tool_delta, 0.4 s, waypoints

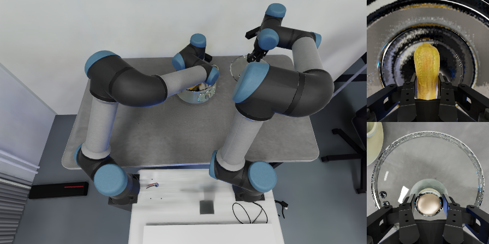R 375 779 784, 0 100 0, 85 0 53, 43. L 66 912 775, 0 100 1, 78 0 -62, 31. Camera 998, -1 88 48, 100 1 0

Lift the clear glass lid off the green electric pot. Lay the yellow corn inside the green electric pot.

R500500500500500500460 L499501505500499500469
